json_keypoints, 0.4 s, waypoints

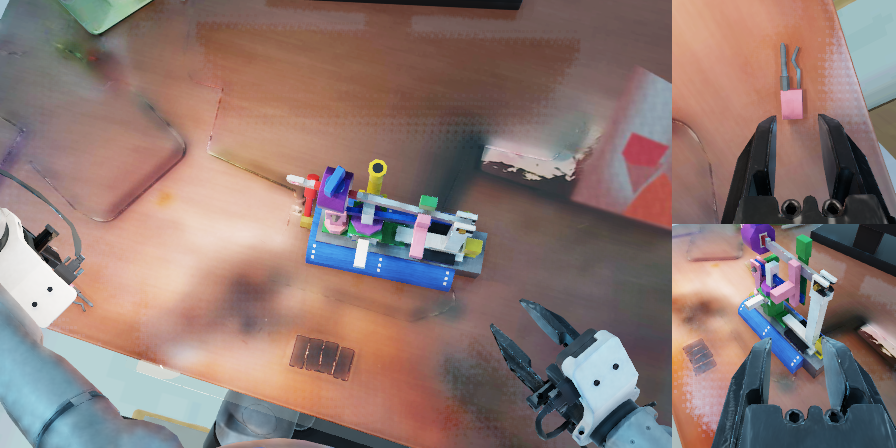R 225 -134 185, 55 76 -34, 81 -59 0, 33. L 159 355 32, -12 -25 -96, -91 42 1, 27. Camera 97 3 961, 22 6 -97, 26 -96 0
{"right": {"points": [158.5, -224.6, 225.8, 203.5, -118.0, 184.5, 246.6, -149.3, 184.7]}, "left": {"points": [173.5, 385.2, 147.2, 137.1, 365.4, 32.1, 180.2, 345.4, 31.7]}}

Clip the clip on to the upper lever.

{"right": {"points": [158.5, -224.6, 225.9, 203.4, -117.8, 184.5, 247.0, -149.7, 184.7]}, "left": {"points": [171.5, 379.1, 128.5, 136.1, 360.1, 12.9, 179.6, 340.3, 12.7]}}
